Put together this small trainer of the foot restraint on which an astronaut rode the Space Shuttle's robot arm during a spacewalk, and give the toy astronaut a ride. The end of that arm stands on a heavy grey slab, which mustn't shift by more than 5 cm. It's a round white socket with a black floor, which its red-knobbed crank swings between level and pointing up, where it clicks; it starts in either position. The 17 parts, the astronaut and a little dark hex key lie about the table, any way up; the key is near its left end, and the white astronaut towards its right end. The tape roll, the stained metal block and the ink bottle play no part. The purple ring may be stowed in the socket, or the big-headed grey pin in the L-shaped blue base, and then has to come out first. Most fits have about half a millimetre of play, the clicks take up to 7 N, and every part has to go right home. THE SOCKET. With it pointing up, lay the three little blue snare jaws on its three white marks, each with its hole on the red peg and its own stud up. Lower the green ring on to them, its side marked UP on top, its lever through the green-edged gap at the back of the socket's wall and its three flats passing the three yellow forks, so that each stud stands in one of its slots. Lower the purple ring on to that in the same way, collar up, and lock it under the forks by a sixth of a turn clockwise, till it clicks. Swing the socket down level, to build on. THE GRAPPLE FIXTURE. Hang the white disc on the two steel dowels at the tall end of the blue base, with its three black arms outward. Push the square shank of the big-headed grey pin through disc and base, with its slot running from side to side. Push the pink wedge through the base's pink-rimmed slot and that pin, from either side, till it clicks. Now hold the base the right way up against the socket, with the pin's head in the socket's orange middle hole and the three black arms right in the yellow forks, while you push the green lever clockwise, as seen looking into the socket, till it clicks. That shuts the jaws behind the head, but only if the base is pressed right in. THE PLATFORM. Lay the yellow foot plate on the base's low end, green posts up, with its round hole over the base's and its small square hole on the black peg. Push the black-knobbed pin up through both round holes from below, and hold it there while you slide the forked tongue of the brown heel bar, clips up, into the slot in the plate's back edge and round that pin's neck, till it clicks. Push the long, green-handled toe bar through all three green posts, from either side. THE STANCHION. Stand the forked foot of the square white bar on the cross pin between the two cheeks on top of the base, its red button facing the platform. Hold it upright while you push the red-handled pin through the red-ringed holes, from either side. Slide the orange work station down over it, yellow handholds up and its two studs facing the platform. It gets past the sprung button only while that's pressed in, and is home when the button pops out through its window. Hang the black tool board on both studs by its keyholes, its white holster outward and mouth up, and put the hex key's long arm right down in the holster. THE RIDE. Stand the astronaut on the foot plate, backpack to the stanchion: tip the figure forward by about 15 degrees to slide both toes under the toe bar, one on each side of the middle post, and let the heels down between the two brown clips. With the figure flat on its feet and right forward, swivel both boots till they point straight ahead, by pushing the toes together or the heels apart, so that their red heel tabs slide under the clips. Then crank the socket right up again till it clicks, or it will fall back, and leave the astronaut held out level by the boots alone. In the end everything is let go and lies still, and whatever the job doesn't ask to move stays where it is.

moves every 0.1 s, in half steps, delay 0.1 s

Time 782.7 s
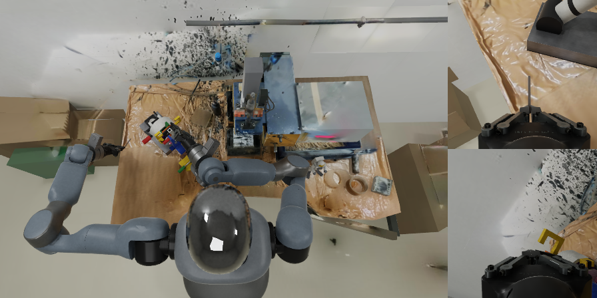C569 R445736370439523576552583517000e574751319 L368812371524586545590499456005e362710255

R500510498
R500512498
R500512500
R500512500
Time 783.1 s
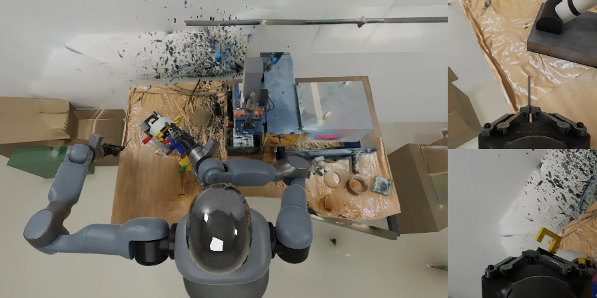C569 R445737370439523576552584517000e574751319 L368812371524586545590499456005e362710255

R500512500
R500510498
R500512498
R500514498
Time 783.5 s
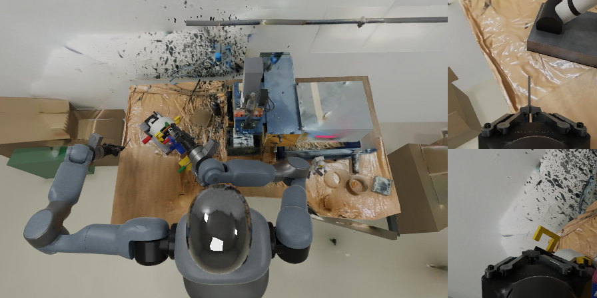C569 R445738370439523576552584517000e575752318 L368812371524586545590499456005e362710255

R500516498
R502518498
R502518498
R500518498
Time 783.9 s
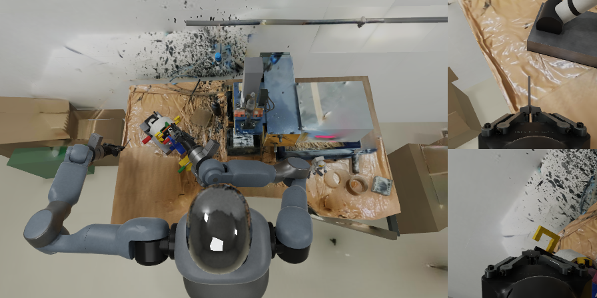C569 R445738370439522576552584518000e575752318 L368812371524586545590499456005e362710255

R500518496
R500518496
R500518496
R500518496
R500518496
R500518496
R500512496 L494492498500500506496
R500506498 L486482497503502512496
R500502498498500500500 L485478493503504514496
R500498498 L485480491501504516496
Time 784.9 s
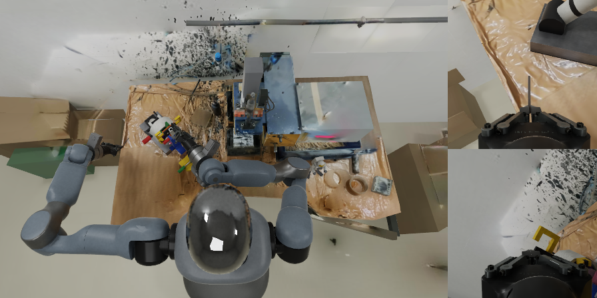C569 R445738370439522576552584517000e575752318 L365808371518587547589506455005e362706254

R500492498 L487480493501502516496
R500490498 L489480493501502514496
R498490496 L491480493501504514496
R498492496 L487480493501504516496
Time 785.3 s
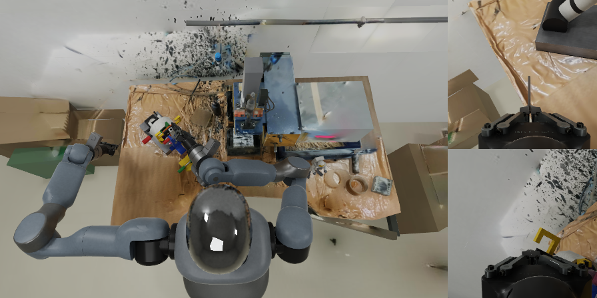C569 R445737370439523576552584517000e575752318 L361803370509587548587516454005e362701252

R498492496 L489480493501504516496
R498490496 L491482493501504514496
R498494496 L491482493501504514496
R496496496 L491480493501502514496
